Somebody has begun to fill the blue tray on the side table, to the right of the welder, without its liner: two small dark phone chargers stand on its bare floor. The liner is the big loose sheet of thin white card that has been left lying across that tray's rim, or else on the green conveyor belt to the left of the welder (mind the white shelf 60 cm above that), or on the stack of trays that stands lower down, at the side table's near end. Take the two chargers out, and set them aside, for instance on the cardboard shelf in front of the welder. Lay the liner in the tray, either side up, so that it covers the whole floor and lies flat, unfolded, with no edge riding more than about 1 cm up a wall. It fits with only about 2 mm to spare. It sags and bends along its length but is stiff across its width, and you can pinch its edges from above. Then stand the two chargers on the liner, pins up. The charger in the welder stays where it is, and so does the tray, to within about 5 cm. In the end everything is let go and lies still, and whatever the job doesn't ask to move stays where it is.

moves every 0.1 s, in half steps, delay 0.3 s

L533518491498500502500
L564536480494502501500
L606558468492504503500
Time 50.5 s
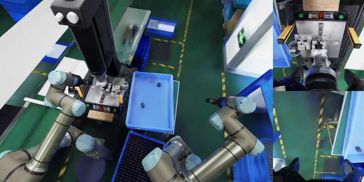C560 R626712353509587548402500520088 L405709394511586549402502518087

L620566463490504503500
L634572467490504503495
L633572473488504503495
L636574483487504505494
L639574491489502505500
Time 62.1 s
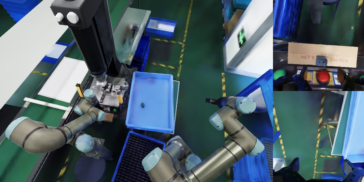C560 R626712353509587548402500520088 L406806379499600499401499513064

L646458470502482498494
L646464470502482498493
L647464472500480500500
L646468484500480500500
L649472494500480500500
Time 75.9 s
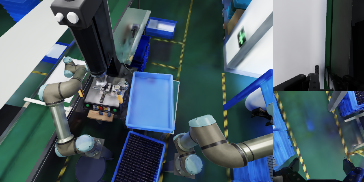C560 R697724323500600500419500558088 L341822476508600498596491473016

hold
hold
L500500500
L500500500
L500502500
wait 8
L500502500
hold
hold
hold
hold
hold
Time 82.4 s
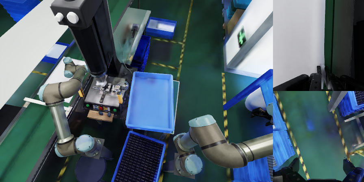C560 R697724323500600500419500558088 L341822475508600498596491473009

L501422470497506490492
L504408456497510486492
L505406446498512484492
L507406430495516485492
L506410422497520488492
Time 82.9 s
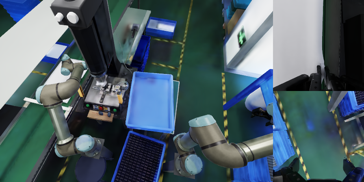C560 R697724323500600500419500558088 L341810471512599495595487471009

L504414416500522498492
L502418412506524505492
L497422411512524519492
L496424415519526528492
L489420429528524543492
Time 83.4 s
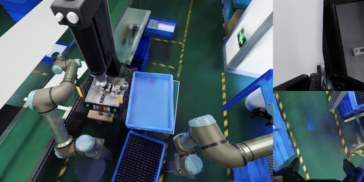C560 R697724323500600500419500558088 L343790454519598491588479458009

L486416438535522550492
L476408461539516552492
L470400477537514550492
L457392504534510545492
L450388517532510543492
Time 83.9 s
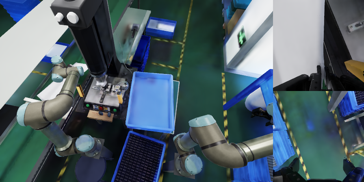C560 R697724323500600500419500558088 L340772437490599509580513442009

L434388542530506539492
L424388555531504537492
L412398574531500535492
L404410583531498537492
L398430599533498537492
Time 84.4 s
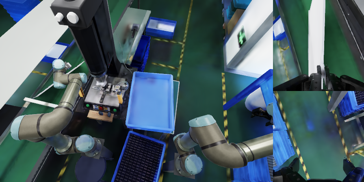C560 R697724323500600500419500558088 L329748440459584536564554445009

L397442605532498539492
L399452613535506538492
L400452617535514538492
L426434577533522535492
L456412538533522535492
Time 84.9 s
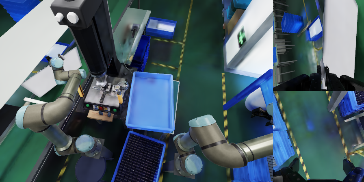C560 R697724323500600500419500558088 L307730461437557554543582463009

L477402468531518531492
L477412429530514527492
L466436378524510520492
L454452357520508518492
L444478330515506511492
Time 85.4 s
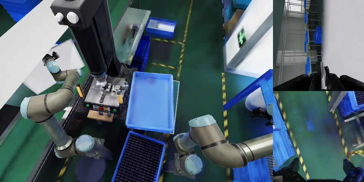C560 R697724323500600500419500558088 L294713471436522574515598483009

L441488319509504509492
L448496308
L459496305500504502492
L479496301498506498492
L491496298498508498492
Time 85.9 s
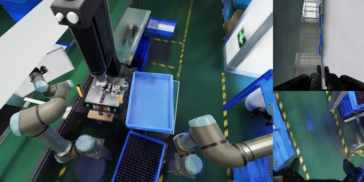C560 R697724323500600500419500558088 L284706436439506579503600495009

L509496308498510498492
L516496317498510500492
L527496348498512500492
L529498370500512500492
L533498413500512500492
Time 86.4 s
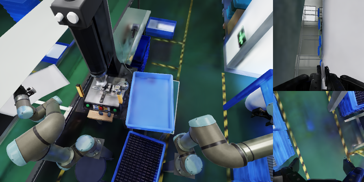C560 R697724323500600500419500558088 L280706391444507582504600494009

L534498435500510500492
L534498465500508500492
L529498475502506500492
L517498490
L509496495
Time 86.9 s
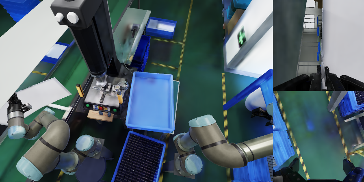C560 R697724323500600500419500558088 L287706367451508587504600493009

hold
hold
L520502502496502500492
L538506504492506499492
L571510511484510496492
L589512517478512496492
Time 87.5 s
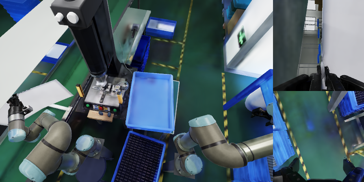C560 R697724323500600500419500558088 L291706365453508588504600493009

L616506523471514493492
L626504526467516493492
L644492526461520490492
L648486526457524488492
L654470527451528487492
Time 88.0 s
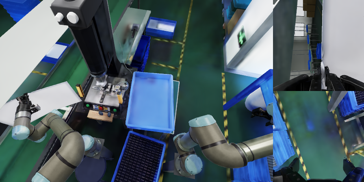C560 R697724323500600500419500558088 L309708369461524589507597477009

L654466527449530487492
L660458530449532491492
L662456530451532491492
L668452532456530494492
L670454530460528494492
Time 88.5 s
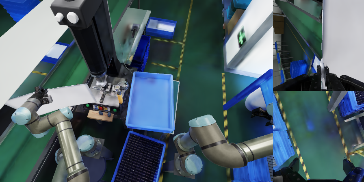C560 R697724323500600500419500558088 L344704375483559579507581441009

L680458527468528497492
L685462524472526497492
L691466515484522498492
L694470509492518499492
L698478493504514498492
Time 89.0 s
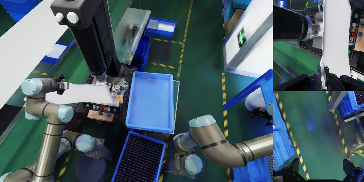C560 R697724323500600500419500558088 L383694382502582557494557418008

L696482485510512497492
L696490471521510494492
L692490464527508493492
L693496452535504491492
L690500448539502492492
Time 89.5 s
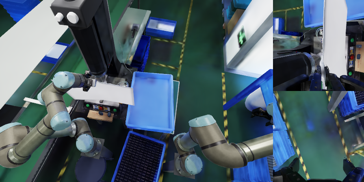C560 R697724323500600500419500558088 L428689382510583555484556419008

L691504440541502492492
L687506438539500492492
L687506436535500491492
L685506436533500491492
L682506441527504493492
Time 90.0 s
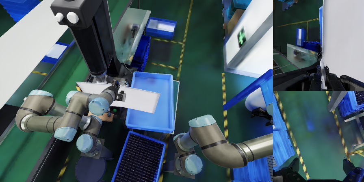C560 R697724323500600500419500558088 L471689370517563576486578439008

L680506445523504494492
L674504463512508497492
L669502474506512497492
L656500503496520500492
L651498519494524501492
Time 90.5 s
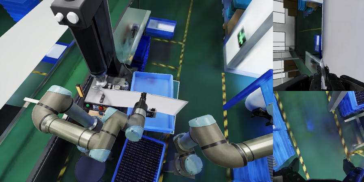C560 R697724323500600500419500558088 L513691357521543587490590458008

L644498546492532503492
L645498558492538503492
L651498577496550502492
L661498582502558500492
L666500586509568495492
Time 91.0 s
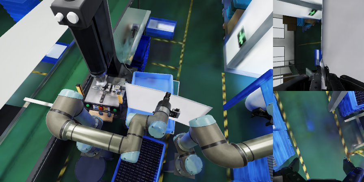C560 R697724323500600500419500558088 L549691359537546581482589458008

L669500585511572493492
L663502580511576487492
L658502574510576485492
L642504566508572483492
L631504561506568484492
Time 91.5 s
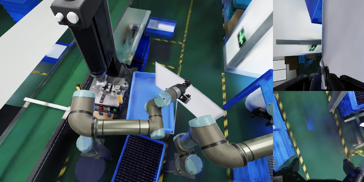C560 R697724323500600500419500558088 L582691376569543558467590471008

L608504549503558486492
L592504541501550490492
L568504529499536494492
L550504523498526496492
L525504510498512498492
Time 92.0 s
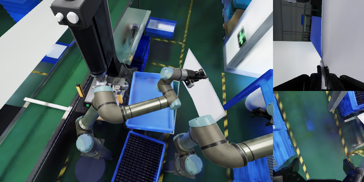C560 R697724323500600500419500558088 L617691391595530509470595496008

L509502507
hold
hold
L493526507502500498493
L487554513
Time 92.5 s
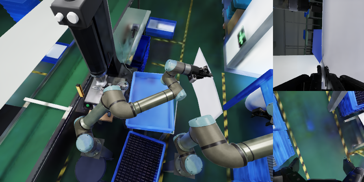C560 R697724323500600500419500558088 L625692394596528494472596499008

L459570512504500504493
L435562510503500510493
L384536511504500522493
L356514516503502528493
L327498519504502537493
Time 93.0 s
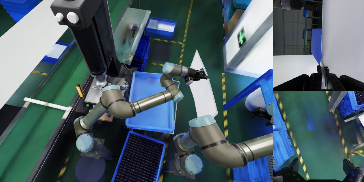C560 R697724323500600500419500558088 L621702396595529495471596500008

L327500519504502539493
L342506517506500541493
L360508517506500541493
L400508512505502531493
L427506509502502522493
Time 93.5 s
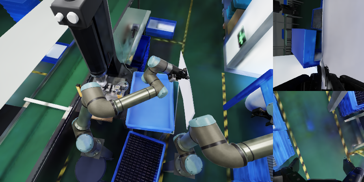C560 R697724323500600500419500558088 L587707400585553495447585504007

L427512509502500524493
L407518511505500533493
L382532513506502541493
L376542514506502543493
L399540510504500537493
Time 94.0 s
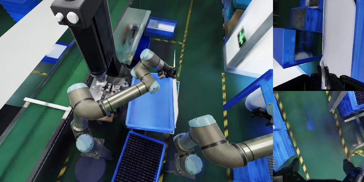C560 R697724323500600500419500558088 L567709402571570496430571506007

L429532507503500526493
L439536506504502524493
L425546507503502528493
L407568509504502539493
L397584510506500545493
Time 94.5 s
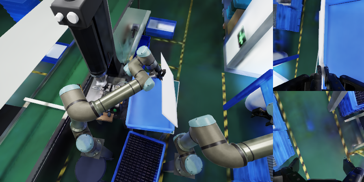C560 R697724323500600500419500558088 L543718405546589499412546509007

L417576508506500539493
L441558504503500528493
L456554502502502524493
L449564503503502528493
L440590502504502539493
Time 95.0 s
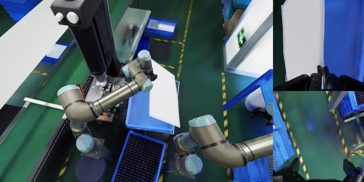C560 R697724323500600500419500558088 L523734407519598502402518511007

L433606504506502547493
L445596503504502543493
L462572502505502533493
L472564499503500528493
L470574499505500535493
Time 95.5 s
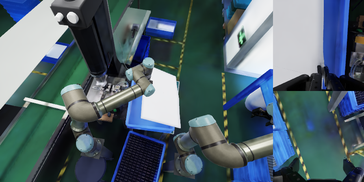C560 R697724323500600500419500558088 L510752408491599505401490512007

L468596499505502551493
L466612499508502565493
L476602500506502563493
L482582500507502553493
L494542499503502528493
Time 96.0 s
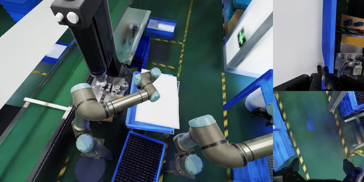C560 R697724323500600500419500558088 L502770408461591509409460512007

L498518500503502512493
hold
hold
hold
hold
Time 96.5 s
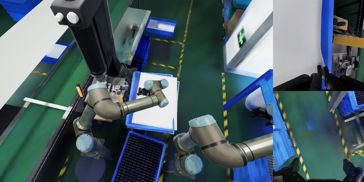C560 R697724323500600500419500558088 L499783408436576513425435511007

L492500497499496508493
L482498496498494516493
L472496495498492520493
L468496497498494520493
L460498500499496514494
L455502506499498508494
L449506507
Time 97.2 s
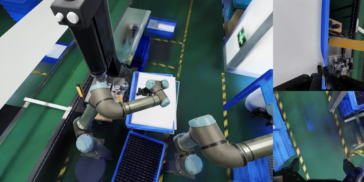C560 R697724323500600500419500558088 L496783407429570510431428509006

L453506508
L470506503
L486502503
L510502497
L521500494
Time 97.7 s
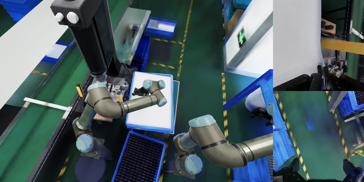C560 R697724323500600500419500558088 L486784408426566509434425509006

L531502489500500502494
L531502489500500504494
L519508494
L506514497
L496524500502500504500
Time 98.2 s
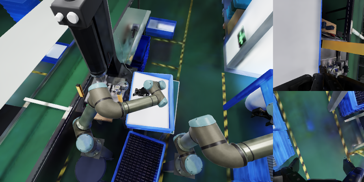C560 R697724323500600500419500558088 L489784407425566509435425509000

L494528499
L494530499
L494530497
L494536497
L492540495
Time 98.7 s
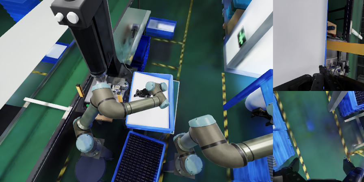C560 R697724323500600500419500558088 L490788406424564509437423508000

L492544495
L500500500
L500500500
hold
L500496500
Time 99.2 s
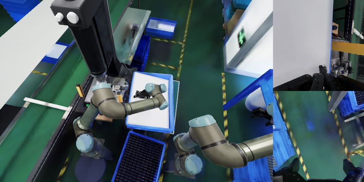C560 R697724323500600500419500558088 L490792406424564510437423508000

hold
hold
L502480502500500496500
L504458502499500492500
L502450504495500471517
L497458506492498455517
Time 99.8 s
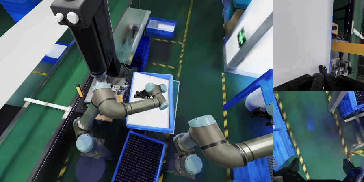C560 R697724323500600500419500558088 L490791406424564509437423508000

L489472509489498443524
L483480510489498445512
L479488510491498451511
L479494510494498459500
L487496507496498478500
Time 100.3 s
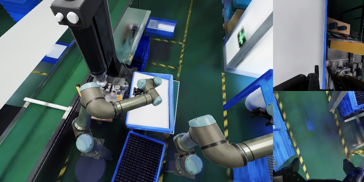C560 R697724323500600500419500558088 L490783407445583505418444511021

L494498503499500490500
hold
hold
hold
hold
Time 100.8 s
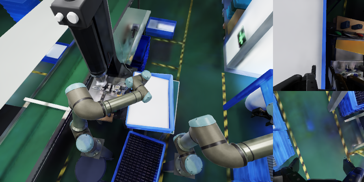C560 R697724323500600500419500558088 L487782409465594501407465512028

L498500500
L498504500
L498506500
L498506500
L498506500
L498506502
L498506502
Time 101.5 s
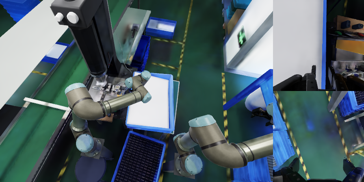C560 R697724323500600500419500558088 L486783408465594501407465512028

L496508502498500502500
L496508500
L498508500
L500506500
L500508500
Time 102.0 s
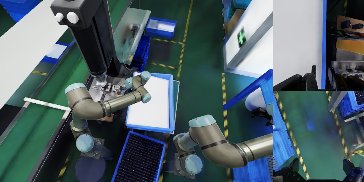C560 R697724323500600500419500558088 L486784409465594501407465513028

L498508500
L498510500
L498510500
L498510500
L498508500
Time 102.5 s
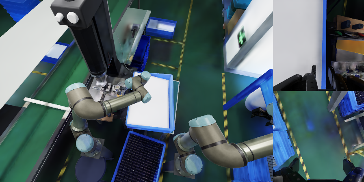C560 R697724323500600500419500558088 L486784409464593501407465513028

L498508500
L498508500
L496508500
L496508500
L498510500
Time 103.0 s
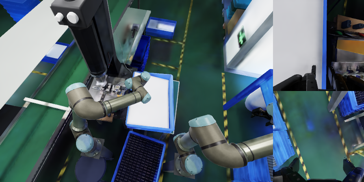C560 R697724323500600500419500558088 L485786409464593501407465513028

L498508500
L498510500
L498508500
L498508500
L498508500
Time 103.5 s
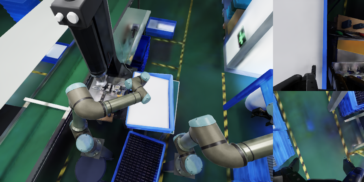C560 R697724323500600500419500558088 L485787408464593501407465513028

L496508500
L498508502
L498508502
L498508502
L498508500
